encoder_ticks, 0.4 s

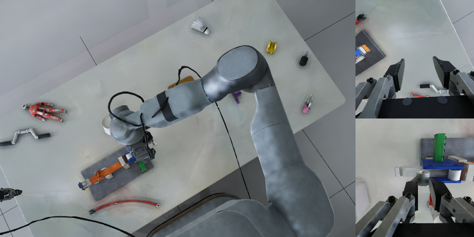R joints 20 74 -83 92 -13 11 -67, 376 18 163, -1 0 -100, -3 100 0, 19. L joints -50 -40 139 -69 88 -27 -43, 443 476 189, 1 -24 -97, 46 86 -21, 44. Camera 143 0 1365, 21 -12 -97, -48 -88 0
2279,2894,1109,3096,1905,2169,1283,19,1479,1596,3632,1268,3054,1743,1559,44

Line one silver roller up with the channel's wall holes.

2269,2916,1112,3075,1904,2163,1285,0,1479,1596,3632,1268,3054,1743,1559,45
